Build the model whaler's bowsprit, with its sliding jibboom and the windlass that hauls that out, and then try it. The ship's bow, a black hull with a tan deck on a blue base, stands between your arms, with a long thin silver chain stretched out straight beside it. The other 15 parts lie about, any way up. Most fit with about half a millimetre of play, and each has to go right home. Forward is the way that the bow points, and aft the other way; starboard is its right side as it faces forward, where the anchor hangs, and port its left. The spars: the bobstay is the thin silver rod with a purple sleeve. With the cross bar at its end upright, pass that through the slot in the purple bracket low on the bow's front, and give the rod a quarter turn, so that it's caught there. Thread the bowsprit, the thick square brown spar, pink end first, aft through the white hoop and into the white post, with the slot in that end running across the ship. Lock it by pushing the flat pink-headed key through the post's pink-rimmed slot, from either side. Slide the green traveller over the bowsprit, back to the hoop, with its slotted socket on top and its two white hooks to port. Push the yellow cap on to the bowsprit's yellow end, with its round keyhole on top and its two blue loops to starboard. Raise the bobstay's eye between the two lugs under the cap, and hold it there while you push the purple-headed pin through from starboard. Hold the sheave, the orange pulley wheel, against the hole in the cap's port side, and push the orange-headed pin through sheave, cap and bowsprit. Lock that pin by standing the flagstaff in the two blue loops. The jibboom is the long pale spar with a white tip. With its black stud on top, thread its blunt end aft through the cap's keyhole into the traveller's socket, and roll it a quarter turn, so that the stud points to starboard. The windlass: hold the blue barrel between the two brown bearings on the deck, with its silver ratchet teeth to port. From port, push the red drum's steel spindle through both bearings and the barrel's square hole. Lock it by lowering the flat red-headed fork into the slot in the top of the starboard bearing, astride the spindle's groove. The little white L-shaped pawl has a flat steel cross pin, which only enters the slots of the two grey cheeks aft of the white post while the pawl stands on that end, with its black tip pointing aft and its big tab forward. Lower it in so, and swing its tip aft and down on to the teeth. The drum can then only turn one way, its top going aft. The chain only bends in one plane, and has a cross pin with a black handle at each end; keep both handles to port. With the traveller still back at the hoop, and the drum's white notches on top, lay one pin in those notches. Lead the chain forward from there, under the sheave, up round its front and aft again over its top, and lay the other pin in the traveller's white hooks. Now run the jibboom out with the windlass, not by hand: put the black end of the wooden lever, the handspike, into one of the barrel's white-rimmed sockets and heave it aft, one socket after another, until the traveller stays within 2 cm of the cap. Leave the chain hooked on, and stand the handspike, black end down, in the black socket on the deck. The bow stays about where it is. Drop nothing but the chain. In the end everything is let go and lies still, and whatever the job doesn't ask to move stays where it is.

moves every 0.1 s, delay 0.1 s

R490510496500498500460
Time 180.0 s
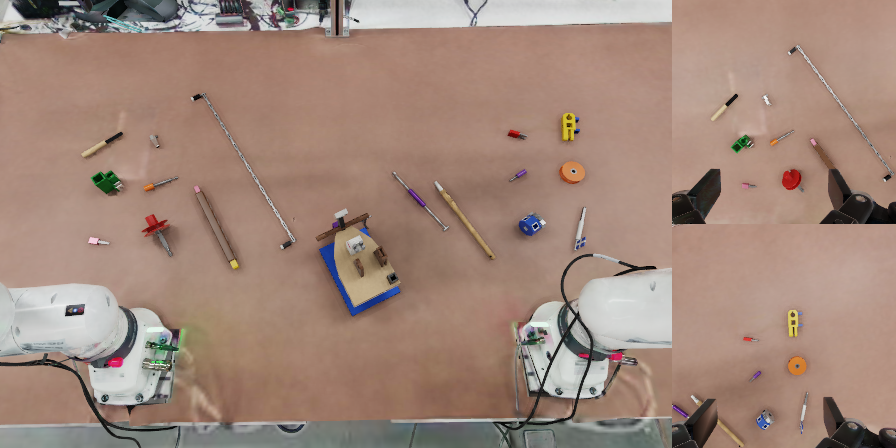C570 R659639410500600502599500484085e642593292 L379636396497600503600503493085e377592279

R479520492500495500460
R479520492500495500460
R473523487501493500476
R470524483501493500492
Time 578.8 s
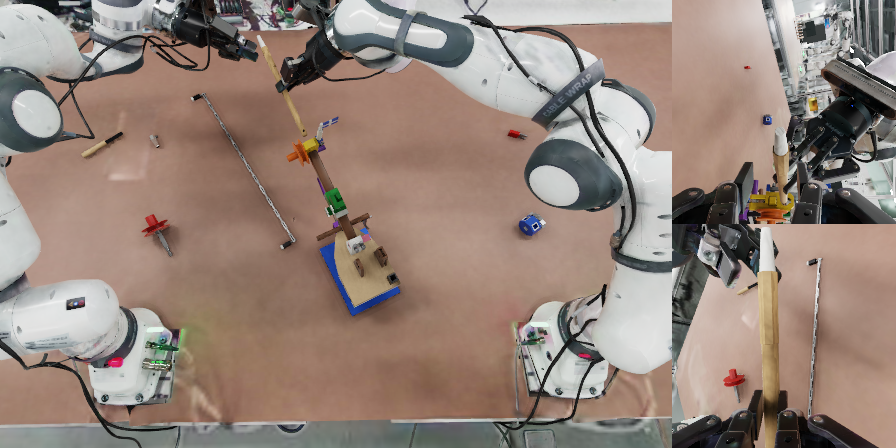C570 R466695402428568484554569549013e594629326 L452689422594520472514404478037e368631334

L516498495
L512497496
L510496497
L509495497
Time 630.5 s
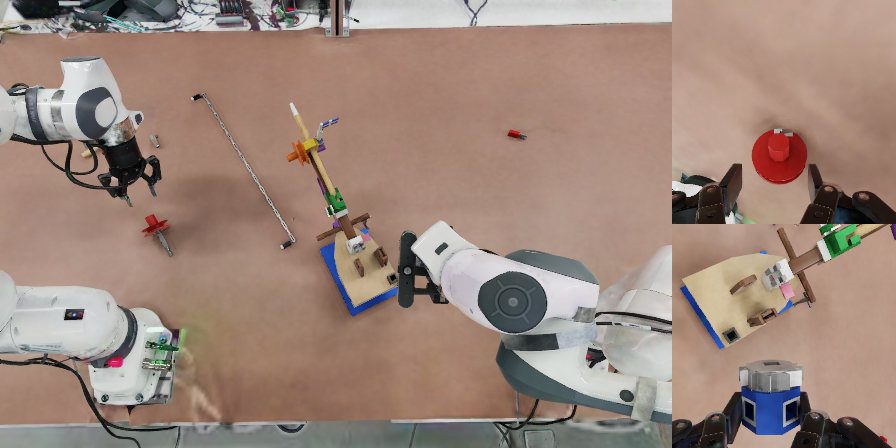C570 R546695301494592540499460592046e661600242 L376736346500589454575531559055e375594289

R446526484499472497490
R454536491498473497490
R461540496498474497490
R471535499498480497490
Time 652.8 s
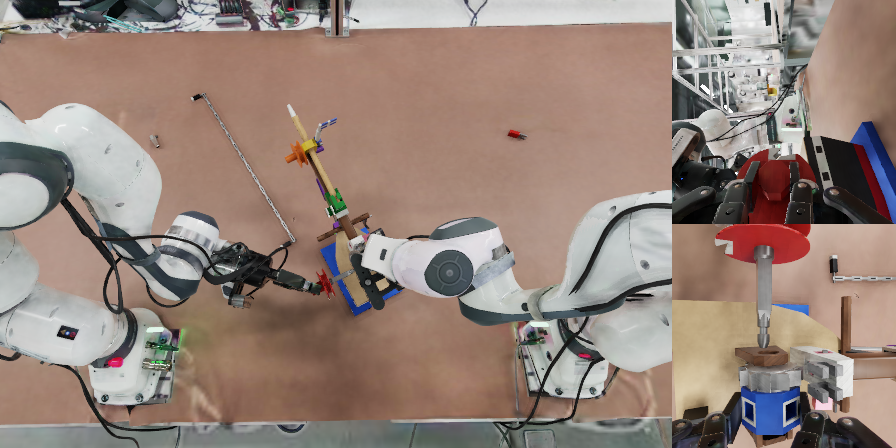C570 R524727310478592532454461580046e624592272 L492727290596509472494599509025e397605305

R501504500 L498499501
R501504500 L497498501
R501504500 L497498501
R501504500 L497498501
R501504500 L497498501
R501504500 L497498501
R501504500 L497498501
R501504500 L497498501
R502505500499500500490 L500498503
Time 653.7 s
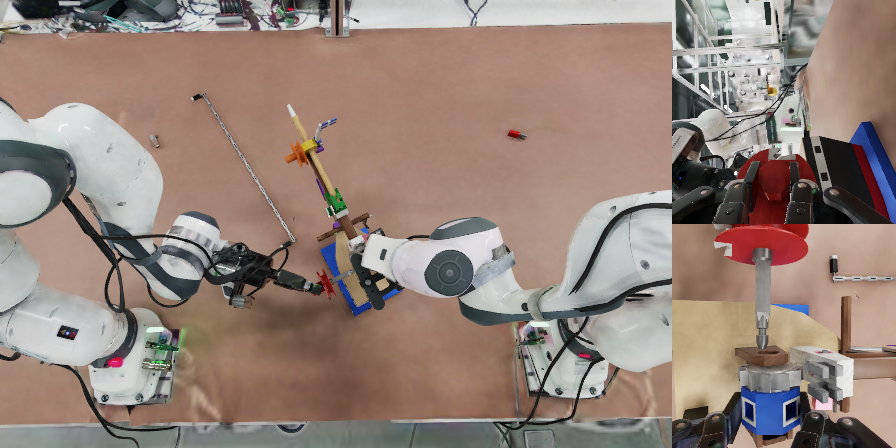C570 R524727310478592532454461580046e624592272 L493727290596509472494599510025e397605306

R503506500 L502498504
R503506500 L504498505500499500490
R503506500 L507498505
R503505500 L506498505
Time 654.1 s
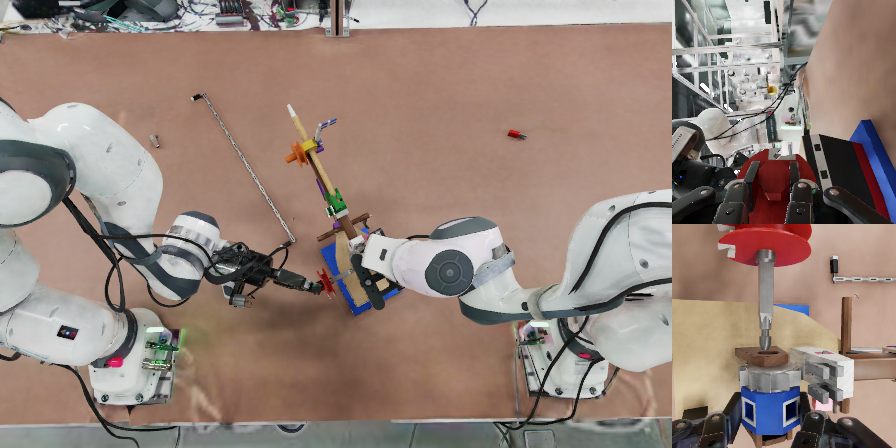C570 R524727310478592532453461579046e624592273 L493727290596509473494599510025e397605306

R503505500 L505498503
R503505500 L504498501
R503505500 L504499501
R503505500 L504499501
R503505500 L503499500
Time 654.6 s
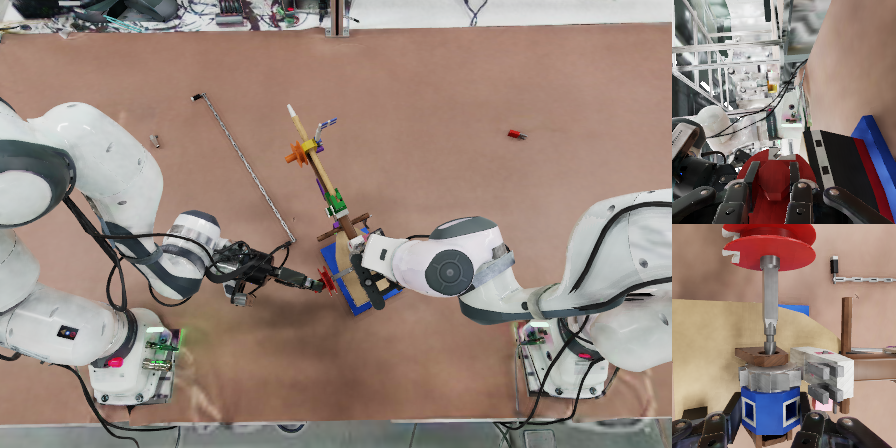C570 R524728310478592532453461579046e624592273 L493727291596509474494599510025e397605306

R503505500 L503499499
R503505500 L502499499
R503505500
R503505500
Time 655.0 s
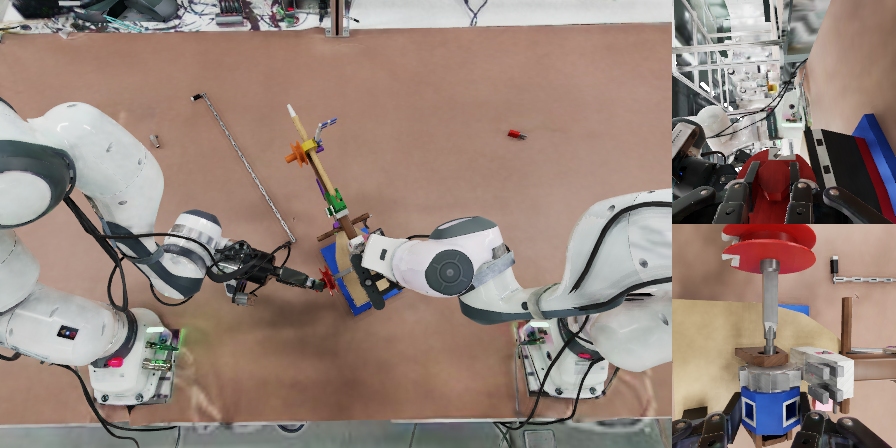C570 R524728310478592532453461579046e624592273 L494727292596509473494599511024e397605306

R503505500
R503505500
R503505500
R503506500 L502500500
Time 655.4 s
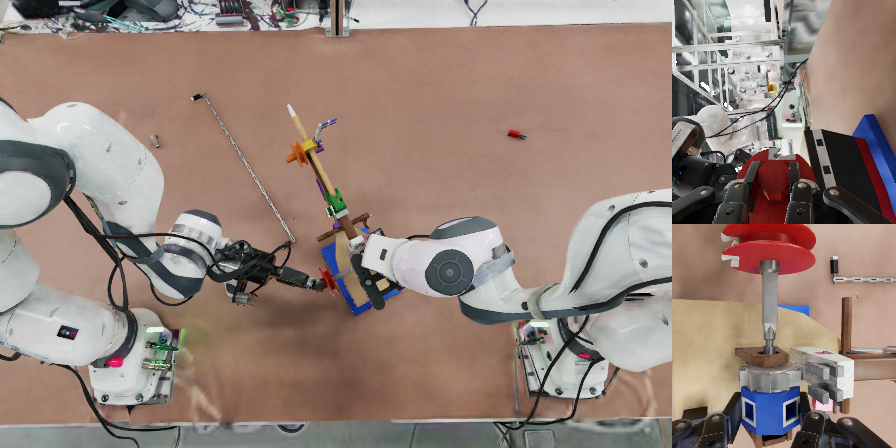C570 R524728310478592532453461579046e623592273 L494727292596509473494599510024e397605306

R504507500 L503500501
R504507500 L505500501
R504506500 L506500502
R504506500 L507500502
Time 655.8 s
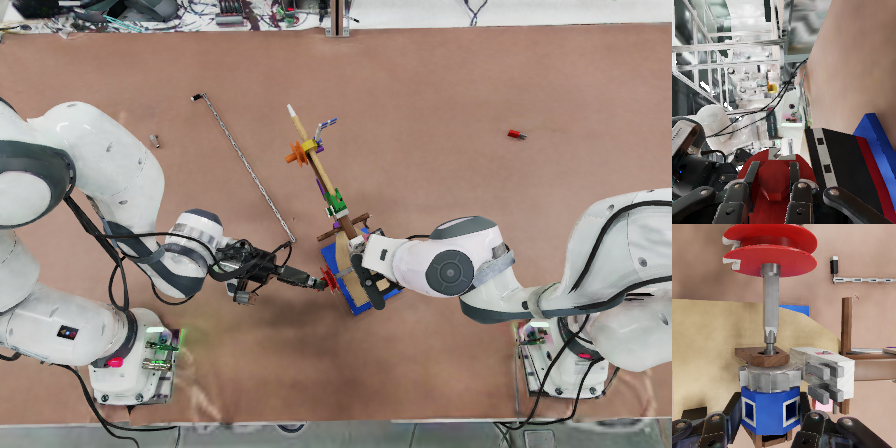C570 R524728311477592532453461579046e623592273 L495727292596509473494599510024e397605306

R504506499 L507501502
R504506499 L507501502
R504506499 L507501502
R504506499 L506501501
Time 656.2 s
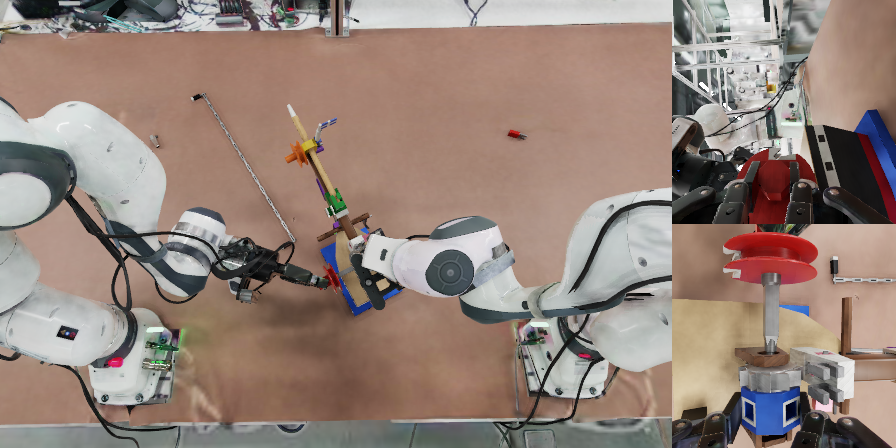C570 R524728311477592532453461579046e623592273 L496726293596509473493599510024e397605306

R504506499 L504501500
R504506499 L503501499
R504506499 L502501499
R504506499 L502501499
R504506499 L502501499
R504506499 L502501499
R504506499 L502501499
R504506499 L502501499
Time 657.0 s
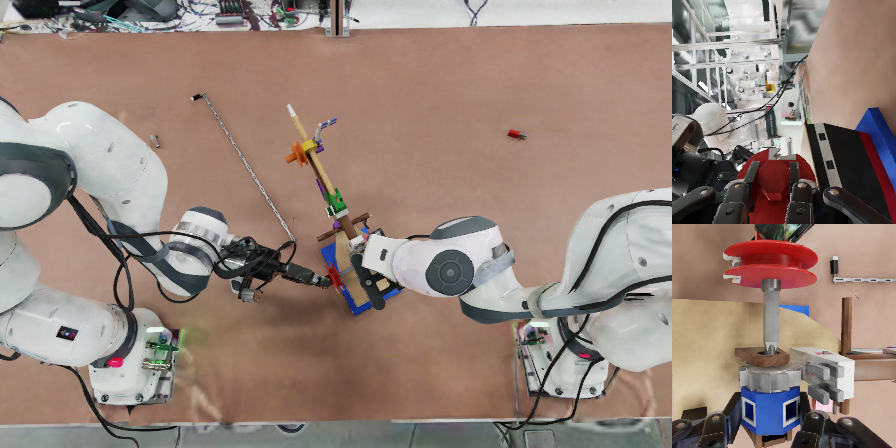C570 R524728311477592532453461579046e623592273 L497726294596510473493599510024e398605306

R504506499 L502501499
R504506499 L501501499
R504506499 L501501499
R504506499
R504506499
R504506499 L499501498
R504506499 L498501499
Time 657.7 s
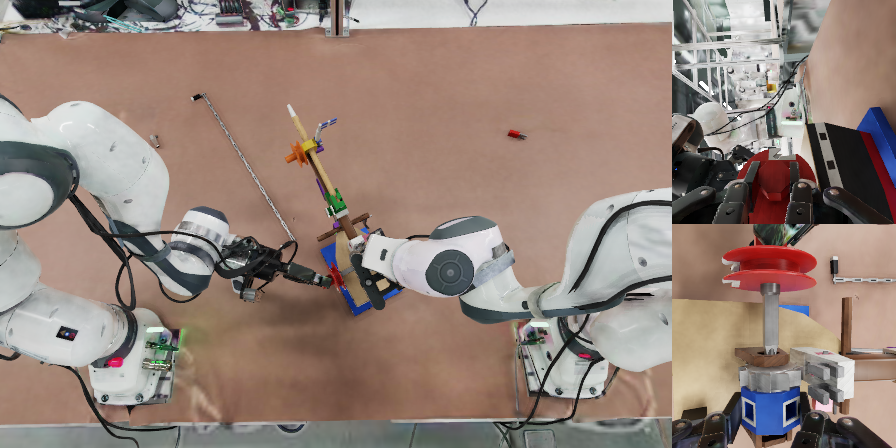C570 R524728311477592532453461579046e623592273 L498726294596509473493599510024e398606306

R504506499 L498501500
R504506499 L498501500
R504506499 L498501501
R505508499 L498501501
R505509499 L499501501
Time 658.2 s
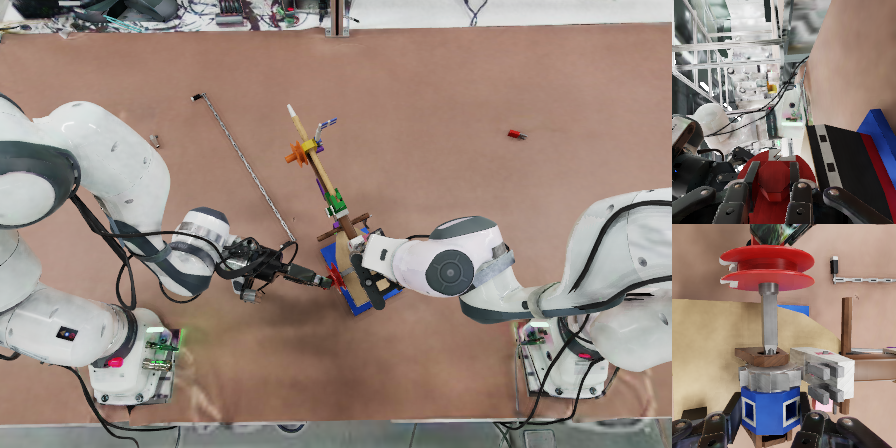C570 R524728311477592532453461579046e623592273 L498727293596509473494599510024e398606306

R505509499 L499500501500501500490
R505509499 L500500502500502500490
R505508499 L503500503
R505508499 L505500504
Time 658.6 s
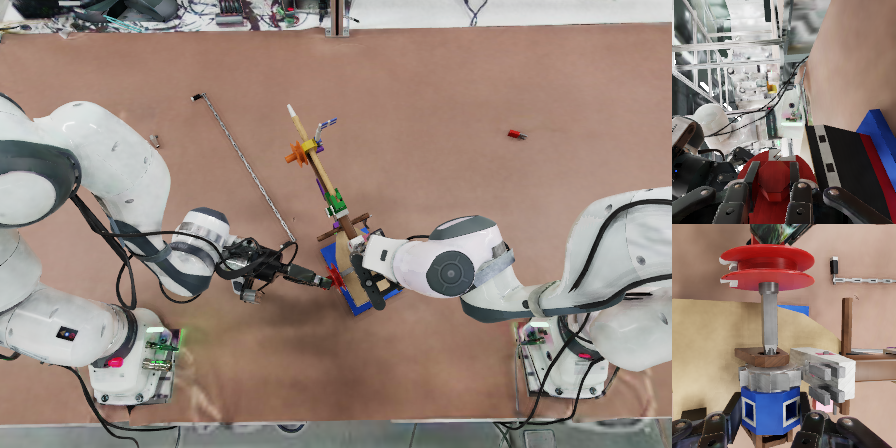C570 R524728311477592532453460579046e623592273 L498727293596509473494599510024e398606307

R505508499 L507500505
R505508499 L509500506
R505508499 L507500505
R505508499 L506500504
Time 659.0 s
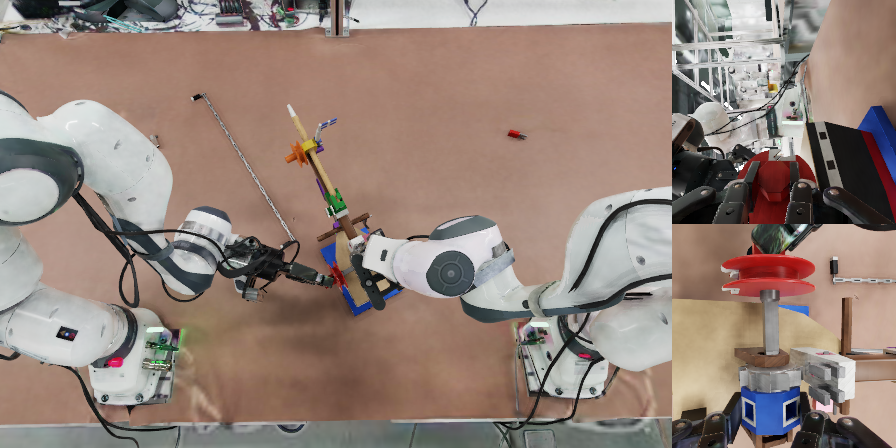C570 R524728311477592532453460579046e623592273 L500727294596508473494599509024e399607308

R505508498 L504499503
R505507498 L503499502
R505507498 L503499502
R505507498 L503499502
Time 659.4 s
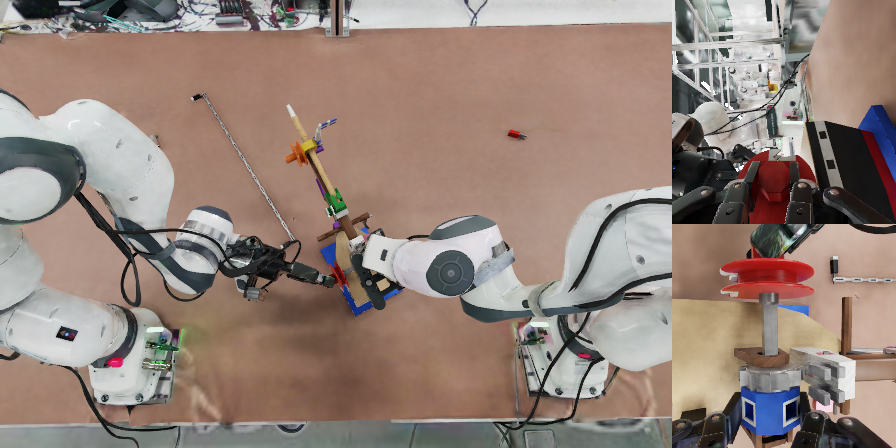C570 R524728311477592532453460579046e623592273 L500727294596508473494599509024e399607308

R505507498 L503499502
R505507498 L503499502
R505507498 L503498503
R505507498 L503498503
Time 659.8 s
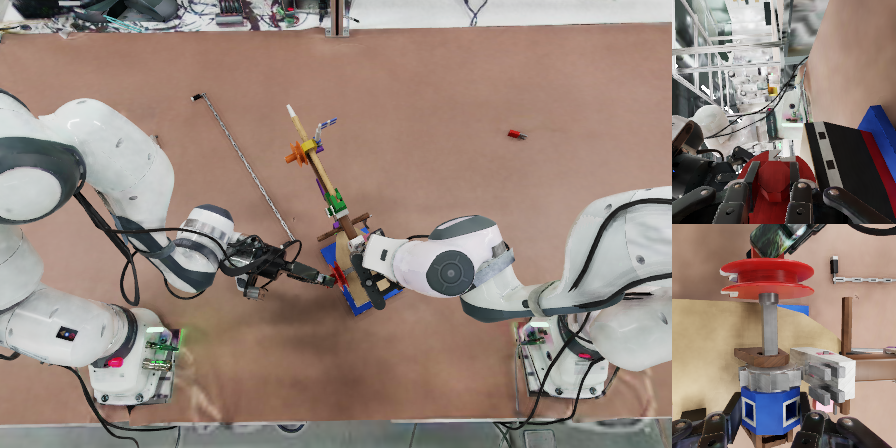C570 R524728311477592532453460579046e623592273 L500727294595509471494599510024e399607308

R505507498 L503499503
R505507498 L502499503
R505507498 L502499503
R505507498 L502498504
R506508497 L499499502500501500490
R507510496 L497499500500503500490
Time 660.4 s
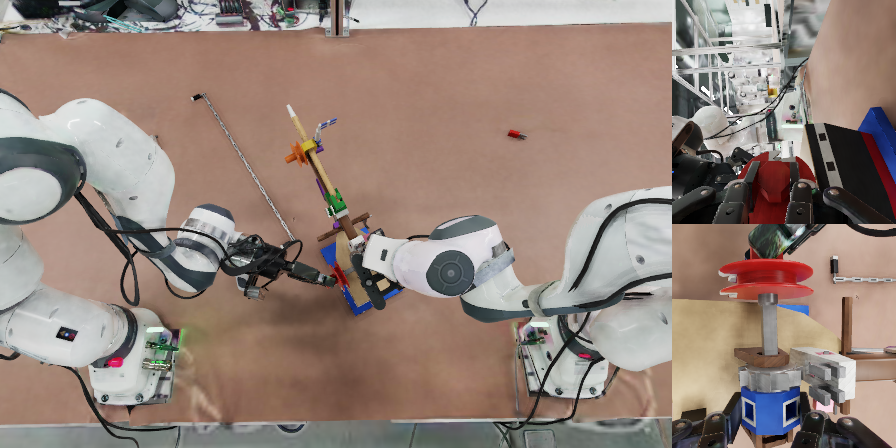C570 R524728311477592532453460579046e623592273 L500727294595509470494599510024e399607308

R507510496 L497499500
R507510496 L497499500
R507510496 L500499500
R507509496 L502499501
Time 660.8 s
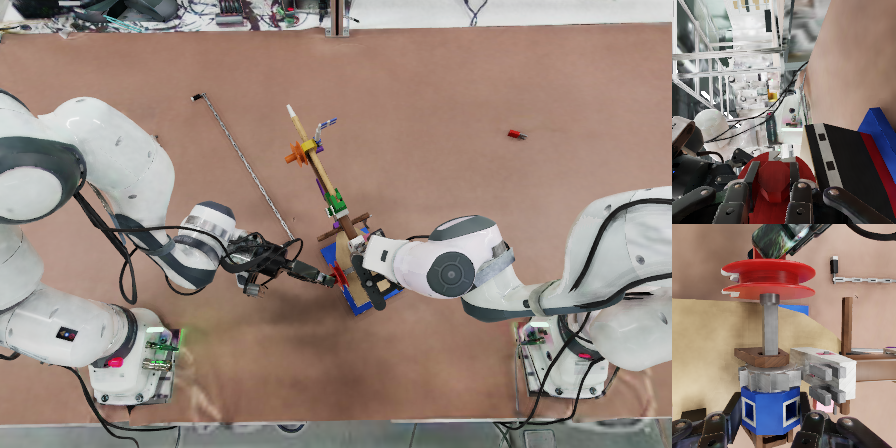C570 R524728311477592533453460579046e623592273 L500727294594509468494599510024e399607308

R507509496 L504499502
R507509496 L506499503
R507509496 L508499505
R507509496 L510499506
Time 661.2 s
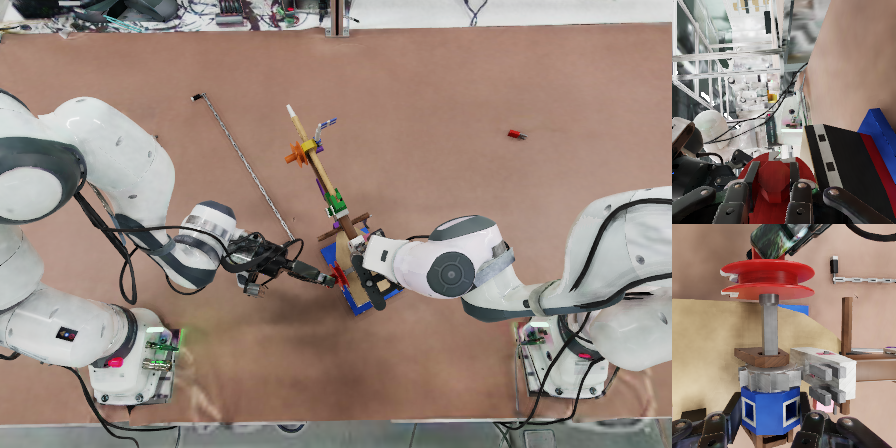C570 R524728311477592533453460579046e623592273 L500727294594509467494599510024e399607308

R507509496 L509498507
R506509496 L508498507
R506509496 L506499505
R506509496 L503499503
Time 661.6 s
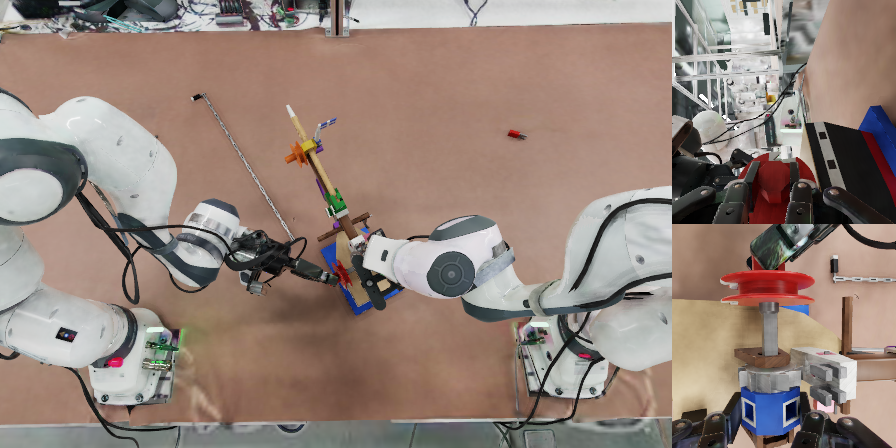C570 R524728311477592533453460579046e623592273 L502727295594510467493599511024e399607308

R506509496 L503499503
R506509496 L503499503
R506509496 L503499503
R506509496 L503499503
R506509496 L503499503
R506509496 L503499503
R506509496 L503499503
R506509496 L503499503
R506509496 L503499503
R505508497 L503499503
R504506498 L503499503
R504506498497501499514 L503499503
R504506498497501499512 L503499503
R504506498497501499512 L503499503
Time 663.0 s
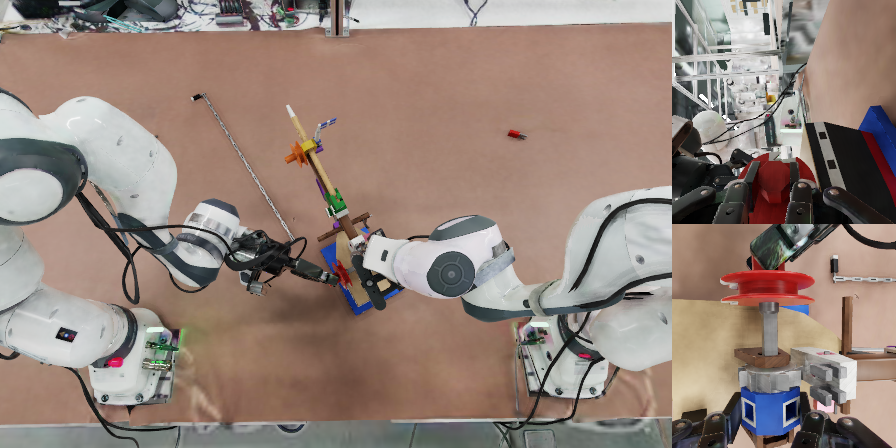C570 R524728311477592533453460579049e623592274 L502727295594510467493599511024e399607308

R502505497497500500506 L502499503
R495503490497499502500 L500500500
R492501487497499503500 L498500499
R492500487497499503500 L496499498
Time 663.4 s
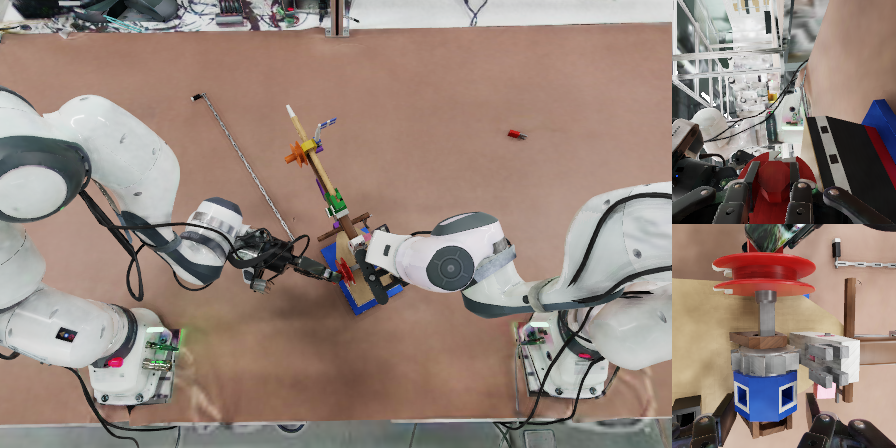C570 R527730313479592533454461580058e623592274 L503727296594509467494599510024e400608309

R494499490 L496499497
R497499494 L496499497
R499499497 L496499497
L496500498
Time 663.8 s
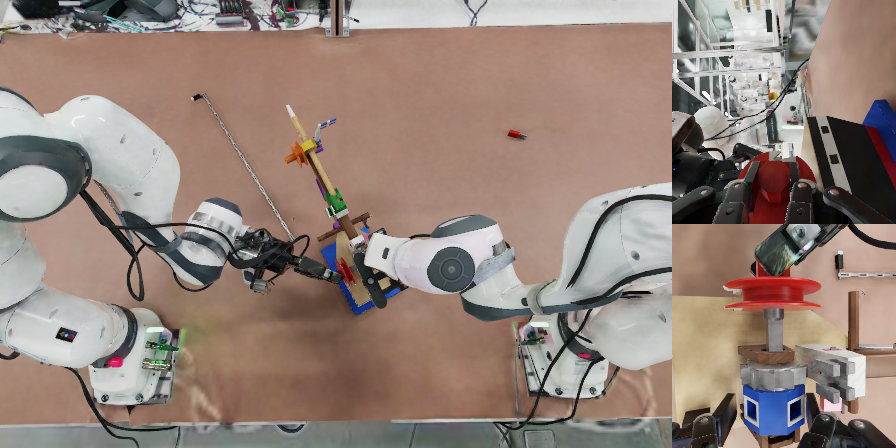C570 R525730311478593531454462580058e622592274 L503727296594509468494599509024e400608309

L496500498
L496500498
L497499499
L498499500
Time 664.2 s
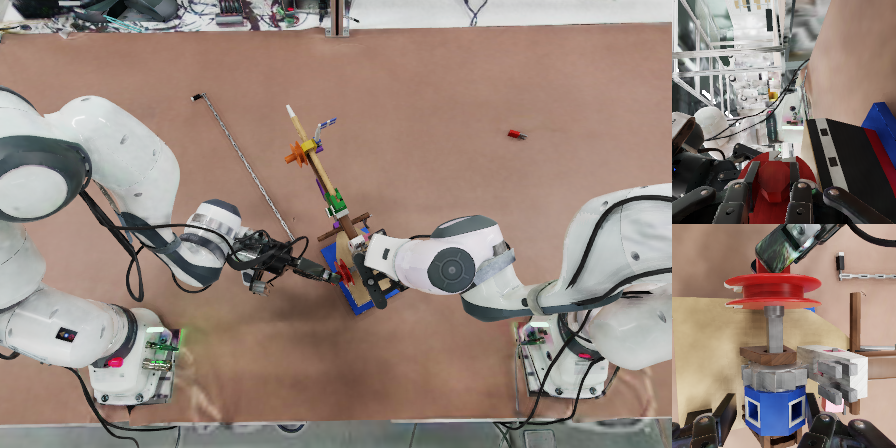C570 R525730310477593530454462580058e622592274 L503727296594508468494599509024e400608309

L498499500
L499498501
L499498501
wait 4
L502499502
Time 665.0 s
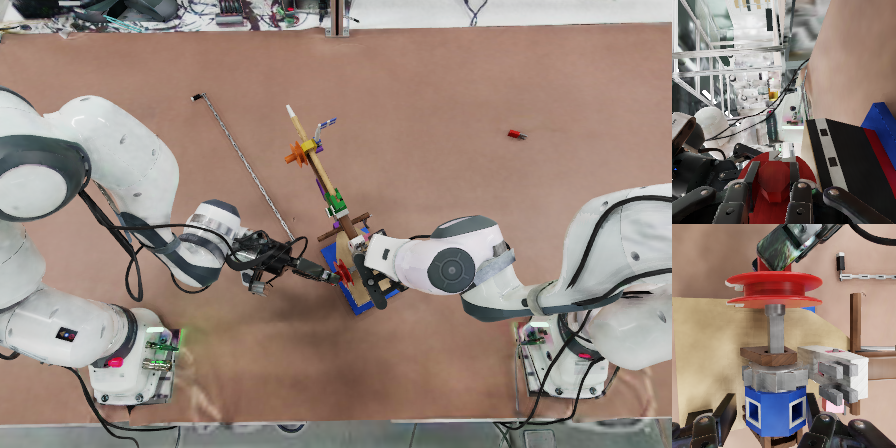C570 R525730310477593530454463580058e622592274 L503727296595508468494599510024e400608309

L504499503
L507499504
L510499505
L512499506
L514499507
L516500507
L517500508
L516500507
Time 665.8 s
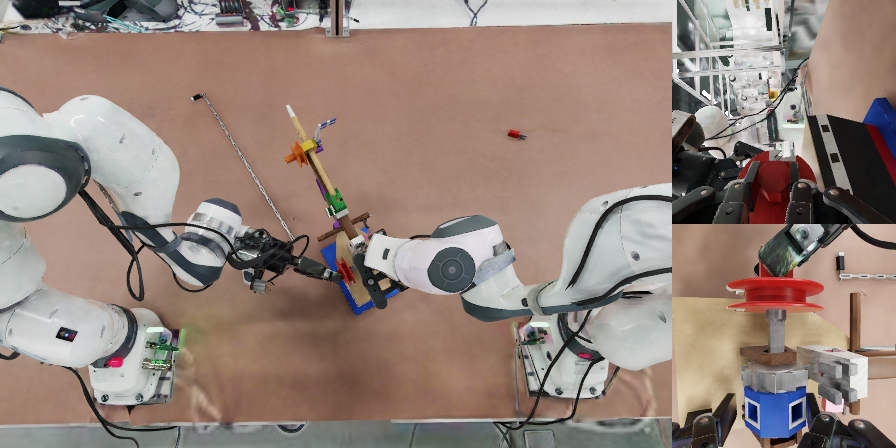C570 R525730310477593530454463580058e623592274 L504727297595509468495599511024e400608309

L515500506
L513501505
L513501504
L513501504
L513501504
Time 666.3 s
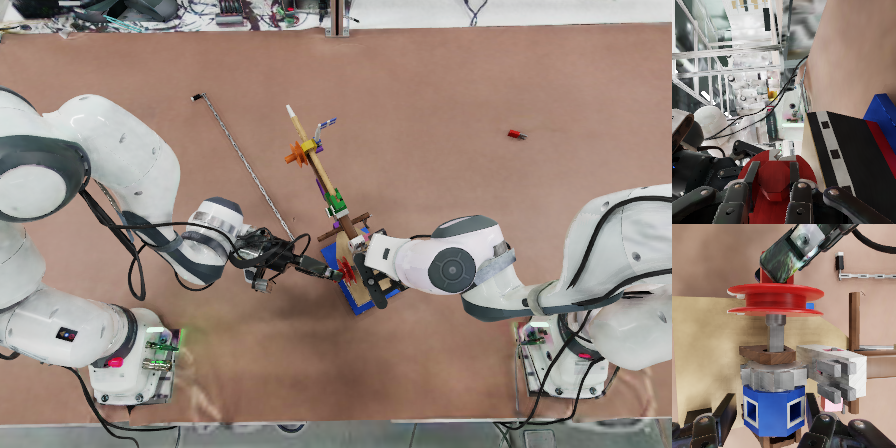C570 R525730310477593531454462580058e623592274 L504727297594509468494599511024e400608309

L512501504
L510501502
L508501501
L506501501
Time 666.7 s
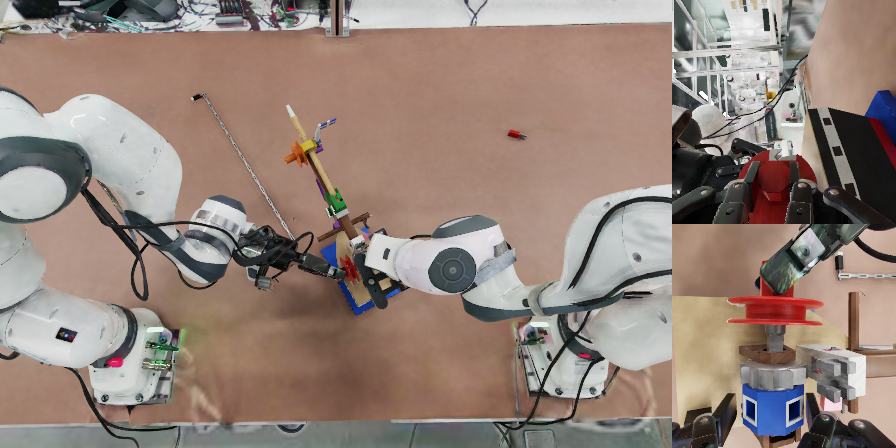C570 R525730311477592531454462580058e623592274 L506726298594510468494599511024e400608309

L506501501
L506501501
L506501501
L506501501
L506501501
L506501501
L506501501
L506501501
L506501501
L505501501
L503501501
hold
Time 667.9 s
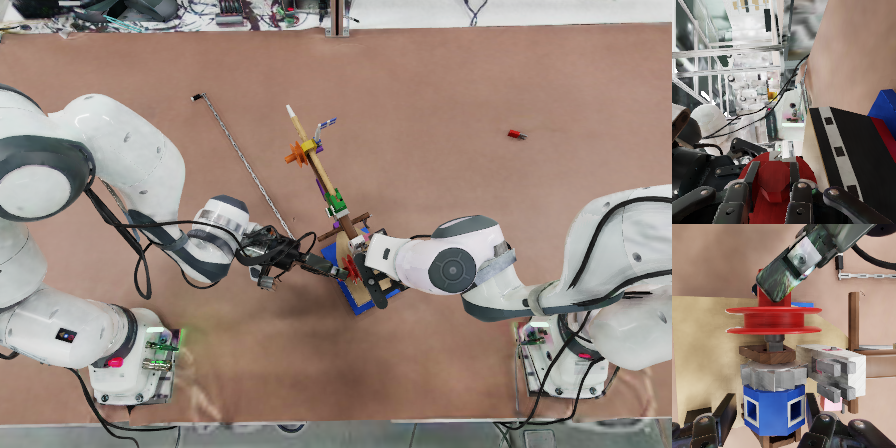C570 R525730311477592531454462580058e623592274 L507727298594509468494599510024e401609310

L498501500
L496501498
L495501498
L495501498
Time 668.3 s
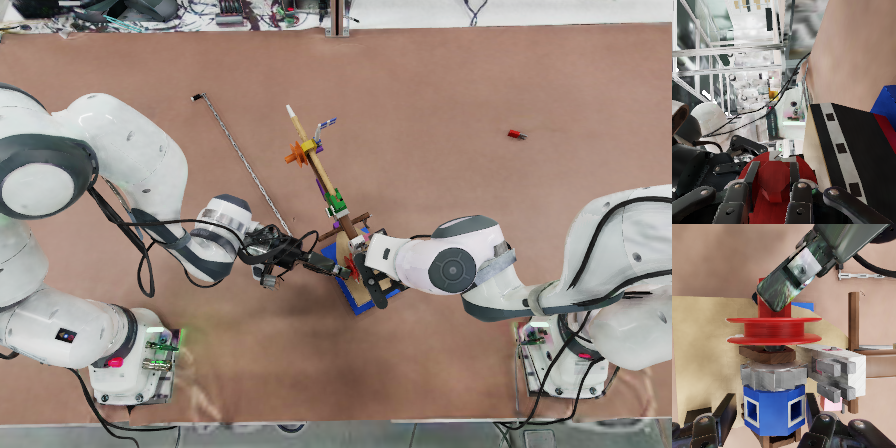C570 R525730311477592531454462580058e623592274 L509727299594508468495599510024e401610311

L497501499
L500501500501500499490
L502501501
L504501503
L507501504
L509501505
L508501505
L507501504
L507501504
L507501504
L507501504
L507501504
L507501504
L507501504
L507501504
L507501504
L507500504
L507500504
L507500504
L504501503
L500501501
L501499501499500497490
L503498502497500496490
L503498502497500496490
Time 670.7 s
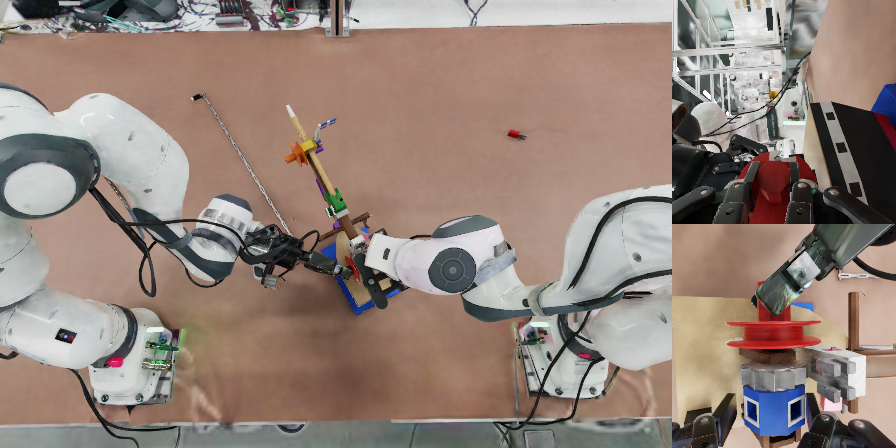C570 R525730311477592531454462580058e623592274 L509727299594508468495599509024e401610311

L503498502497501496490
L503498501498501497490
L503499501
L503500501502501499490
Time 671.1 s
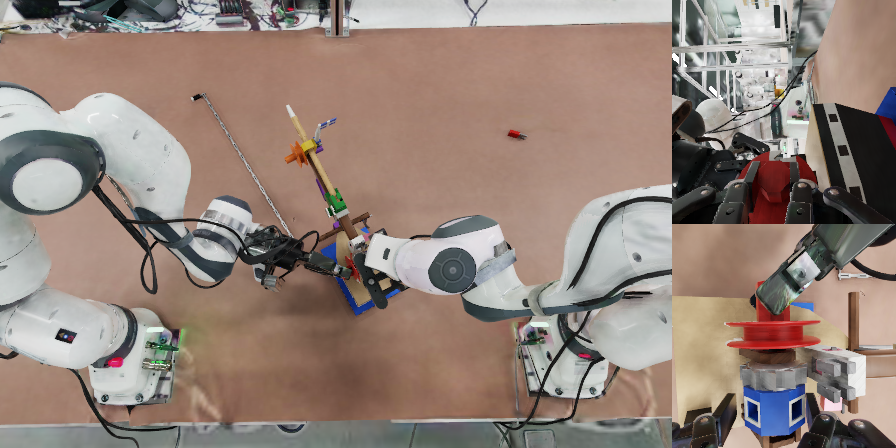C570 R525730311477592531454462580058e623592274 L509727299595505469497600506024e402612313

L503502501504501500490
L503502502506501501490
L502503502508501502490
L502502503508501503490
